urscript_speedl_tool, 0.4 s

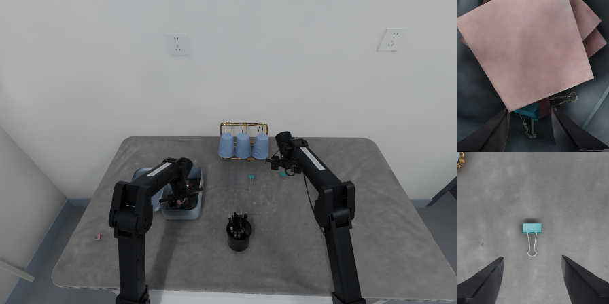R 235 770 654, 10 92 38, 97 -2 -23, 49. L -198 826 506, 0 100 -4, 94 2 35, 35. Camera 854, -1 71 71, 100 2 0

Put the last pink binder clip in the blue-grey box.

speedl(in_tool([0.000, 0.000, 0.000, 0.00, 0.00, 0.00]), a=5) # right
rq_move(127) # right
speedl(in_tool([0.000, -0.001, 0.000, 0.00, 0.00, 0.00]), a=5) # left
rq_move(163) # left
